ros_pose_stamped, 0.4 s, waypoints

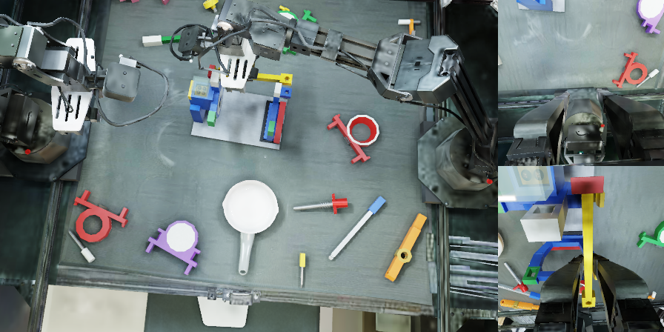R 127 15 150, -1 -12 -99, 100 -10 0, 10. L -2 271 262, 0 -12 -99, -100 0 0, 32. Camera -272 -11 1031, 23 1 -97, 7 -100 0
right_pose: {position: {x: 0.1268, y: 0.0148, z: 0.1503}, orientation: {x: 0.739, y: 0.671, z: -0.044, w: 0.040}}
right_gripper: {position: 0.0097}
left_pose: {position: {x: -0.0016, y: 0.2712, z: 0.2624}, orientation: {x: 0.706, y: -0.706, z: 0.045, w: 0.044}}
left_gripper: {position: 0.0321}

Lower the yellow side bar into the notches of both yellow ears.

right_pose: {position: {x: 0.1305, y: 0.0143, z: 0.1559}, orientation: {x: 0.741, y: 0.669, z: -0.039, w: 0.036}}
right_gripper: {position: 0.0000}
left_pose: {position: {x: -0.0015, y: 0.2711, z: 0.2625}, orientation: {x: 0.706, y: -0.705, z: 0.046, w: 0.044}}
left_gripper: {position: 0.0323}
